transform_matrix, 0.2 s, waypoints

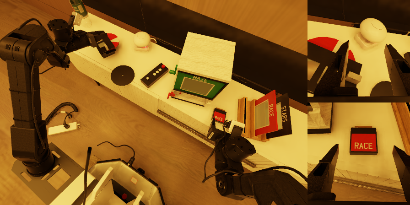R 453 -195 345, 87 17 -47, 19 -98 0, 70. L 513 465 426, 94 -25 -23, -17 -93 33, 45. Camera 183 -33 919, 32 21 -92, 54 -84 0
right matrix: 0.456 0.192 0.869 0.453 0.094 -0.981 0.168 -0.195 0.885 0.005 -0.465 0.345; gripper: 0.070
left matrix: 0.302 -0.167 0.939 0.513 0.275 -0.927 -0.253 0.465 0.913 0.335 -0.235 0.426; gripper: 0.045

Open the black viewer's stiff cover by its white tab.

right matrix: 0.455 0.191 0.870 0.453 0.092 -0.982 0.167 -0.195 0.886 0.003 -0.465 0.345
left matrix: 0.340 -0.250 0.907 0.499 0.188 -0.926 -0.326 0.478 0.921 0.281 -0.268 0.415
